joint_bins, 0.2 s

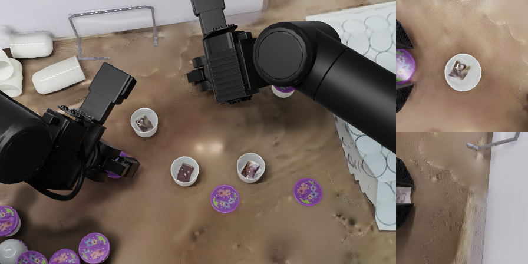R joints -54 -12 59 -59 -92 43 -51, 594 -52 18, 44 2 -90, 6 -100 0, 24. L joints -58 40 -72 -93 78 65 16, 469 135 19, 25 -22 -94, -67 -75 0, 46. Camera 157 61 828, 38 -8 -92, -19 -98 0

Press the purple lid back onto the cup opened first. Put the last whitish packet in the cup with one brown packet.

131 117 131 102 113 132 114 33 125 125 140 128 154 140 154 95
